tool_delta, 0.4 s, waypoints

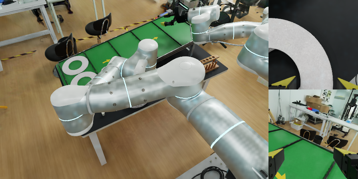R 217 692 1293, -86 34 37, 33 -17 93, 85. L 66 900 746, 1 100 0, 96 -1 -27, 59. Camera 958, -1 76 65, 100 1 0

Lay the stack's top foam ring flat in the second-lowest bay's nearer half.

L500500501500500500483
